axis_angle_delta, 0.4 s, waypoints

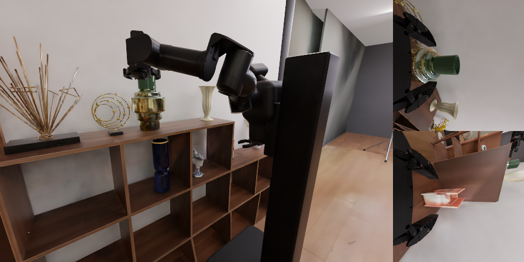R 380 -324 132, 52 83 -21, 85 -53 -1, 105. L 331 541 678, 89 -43 -17, -44 -90 0, 105. Camera -498 862 614, 76 -60 -24, -62 -79 0

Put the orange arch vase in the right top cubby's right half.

right position: 4.2 6.2 0.2; rotation: -0.18 0.03 0.98 11.0; gripper: 10.5
left position: -0.1 0.1 0.0; rotation: 0.47 0.70 0.53 0.3; gripper: 10.5
